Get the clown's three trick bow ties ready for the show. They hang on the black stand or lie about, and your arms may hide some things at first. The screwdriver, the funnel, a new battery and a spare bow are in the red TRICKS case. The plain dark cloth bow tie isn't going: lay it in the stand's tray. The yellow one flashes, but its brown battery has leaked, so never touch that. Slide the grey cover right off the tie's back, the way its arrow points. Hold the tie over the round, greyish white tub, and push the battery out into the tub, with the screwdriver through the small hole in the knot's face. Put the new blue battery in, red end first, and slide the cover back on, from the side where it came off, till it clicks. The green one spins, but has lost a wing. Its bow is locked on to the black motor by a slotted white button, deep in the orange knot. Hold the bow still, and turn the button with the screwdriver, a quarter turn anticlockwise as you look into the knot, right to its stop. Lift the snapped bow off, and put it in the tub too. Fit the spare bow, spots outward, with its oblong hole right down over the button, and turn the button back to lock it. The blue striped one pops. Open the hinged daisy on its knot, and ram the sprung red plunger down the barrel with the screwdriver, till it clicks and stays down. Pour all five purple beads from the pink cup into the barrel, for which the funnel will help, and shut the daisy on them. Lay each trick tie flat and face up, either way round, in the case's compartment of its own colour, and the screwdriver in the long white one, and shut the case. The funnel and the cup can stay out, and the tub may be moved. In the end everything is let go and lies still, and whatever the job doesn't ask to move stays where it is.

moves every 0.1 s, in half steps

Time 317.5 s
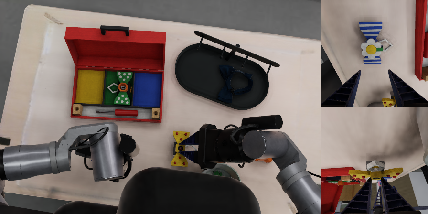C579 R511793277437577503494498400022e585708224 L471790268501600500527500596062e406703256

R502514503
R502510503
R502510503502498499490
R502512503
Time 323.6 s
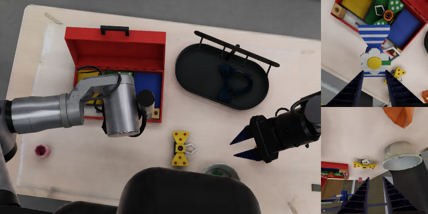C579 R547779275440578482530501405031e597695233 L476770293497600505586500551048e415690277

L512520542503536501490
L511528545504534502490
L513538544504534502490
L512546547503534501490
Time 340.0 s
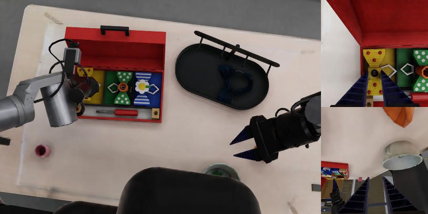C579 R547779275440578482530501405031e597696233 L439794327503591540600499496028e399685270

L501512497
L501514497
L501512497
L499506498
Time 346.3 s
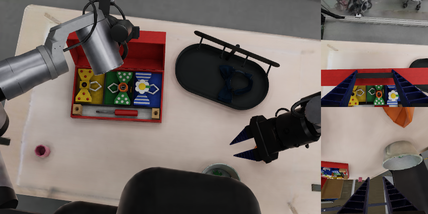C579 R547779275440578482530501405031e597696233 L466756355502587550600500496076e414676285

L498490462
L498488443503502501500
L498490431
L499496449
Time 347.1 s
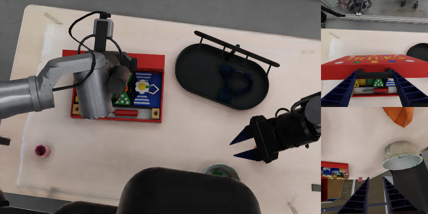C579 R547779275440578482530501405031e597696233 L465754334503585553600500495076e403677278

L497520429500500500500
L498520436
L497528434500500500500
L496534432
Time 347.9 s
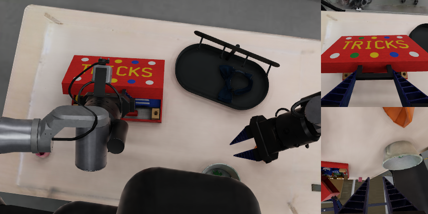C579 R547779275440578482530501405031e597696233 L464766311503583555600500495076e400687268

L498548450500500500500e500540462
L496554451
L496552455
L497554460501500502500
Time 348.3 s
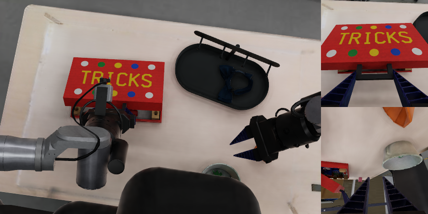C579 R547779275440578482530501405031e597696233 L463775303503582557600500495076e400694262

L497558464
L497548472
L497538480
L497536483
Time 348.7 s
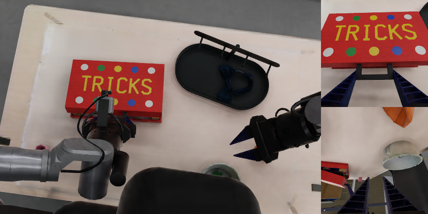C579 R547779275440578482530501405031e597696233 L463784298503582557600500495076e402698258

L498534485e503520475
L497528488e502518476
L498522489
L498518492
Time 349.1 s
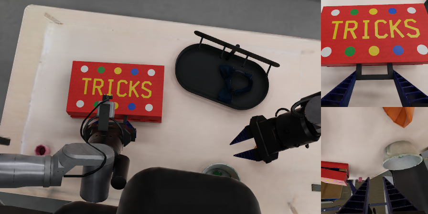C579 R547779275440578482530501405031e597696233 L463788297503582557600500495076e403701255

L499516494502500499500
L499516494
L499514494
L499512494
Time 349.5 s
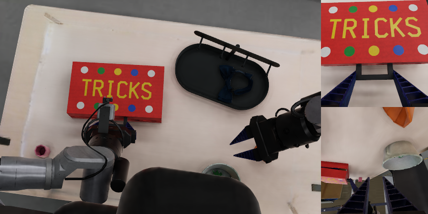C579 R547779275440578482530501405031e597696233 L463791296503582558600500495076e403702253

L499512494
L499510494
L498508497
L498504497
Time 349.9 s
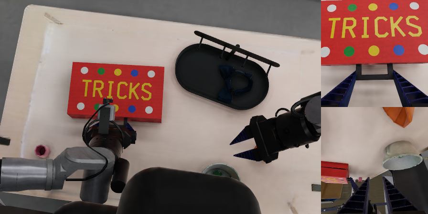C579 R547779275440578482530501405031e597696233 L463793296503582558600500495076e404703253

L498502497
L498502497
L500502496
L498502497
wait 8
L500504500
L500508500
L500510500
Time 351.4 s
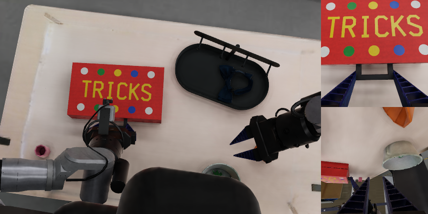C579 R547779275440578482530501405031e597696233 L463794295503582557600500495076e404703252

L501510502
L499510503
L499510503
L500500500
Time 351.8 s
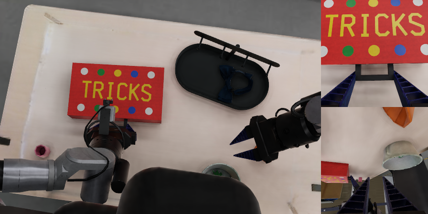C579 R547779275440578482530501405031e597696233 L463795296503582557600499495076e404704252

L500500500
hold
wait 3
L500500500500500500517
L500500500500500500517
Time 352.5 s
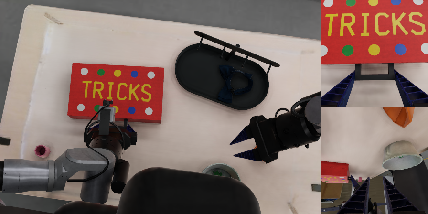C579 R547779275440578482530501405031e597696233 L463796295503582557600500495086e404704252

L501498502500500500511
L500498504
L501498506
L503496505
L503496505
L503460505
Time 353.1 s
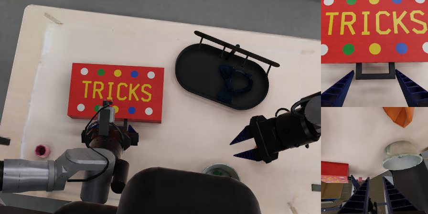C579 R547779275440578482530501405031e597696233 L462795294502583556600500495092e404703252

L503422505
L506400510
L508400509
L508440509e486488499
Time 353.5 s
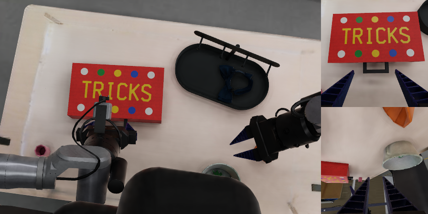C579 R547779275440578482530501405031e597696233 L462779295502583556600500495092e399698255

L508478509e495500491
L502496503
L504494507
L504494507
L504494507
L504494507
L504494507
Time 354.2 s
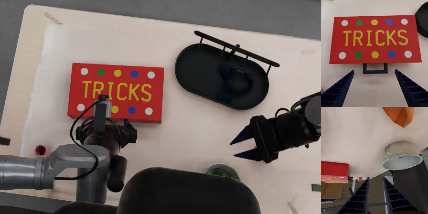C579 R547779275440578482530501405031e597696233 L462777295503582557600500495092e399698254

L503496505
L502498503
hold
hold
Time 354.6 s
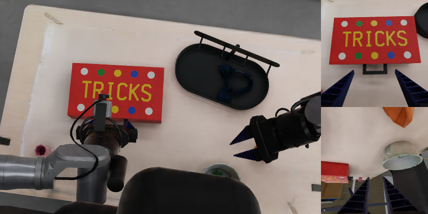C579 R547779275440578482530501405031e597696233 L463777295503582557600500495092e399698254

hold
hold
hold
hold
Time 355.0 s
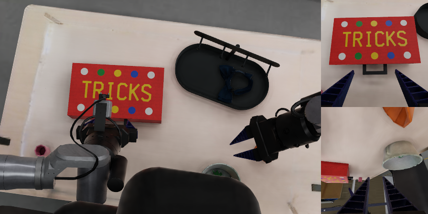C579 R547779275440578482530501405031e597696233 L463777295503582557600500495092e399698254

hold
hold
hold
hold
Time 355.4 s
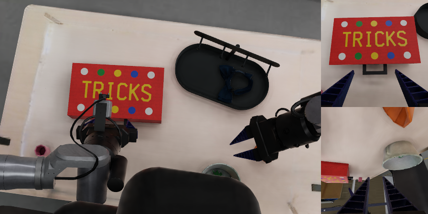C579 R547779275440578482530501405031e597696233 L463777295503582557600500495092e399698254

done
